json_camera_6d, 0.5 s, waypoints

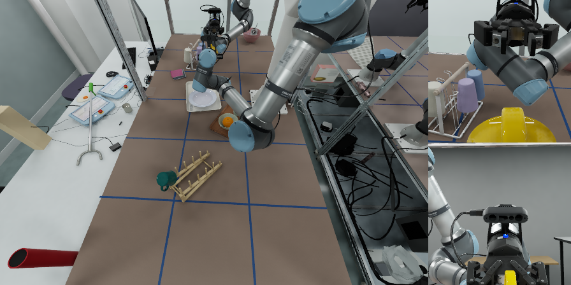R -3 -697 1079, -5 79 -61, -100 -4 3, 32. L -17 -524 1018, 4 -48 88, 100 1 -5, 69. Camera 914, -1 -57 -82
{"right": {"position": [-0.003, -0.697, 1.079], "rotation": [-0.004, -0.613, -0.790, -0.999, -0.035, 0.032], "gripper": 0.032}, "left": {"position": [-0.017, -0.524, 1.018], "rotation": [-0.017, -0.877, -0.480, 0.999, 0.006, -0.046], "gripper": 0.069}}

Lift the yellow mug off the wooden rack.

{"right": {"position": [-0.003, -0.693, 1.078], "rotation": [-0.005, -0.612, -0.791, -0.999, -0.038, 0.035], "gripper": 0.033}, "left": {"position": [-0.013, -0.531, 1.019], "rotation": [0.021, -0.867, -0.497, 0.998, 0.045, -0.037], "gripper": 0.028}}
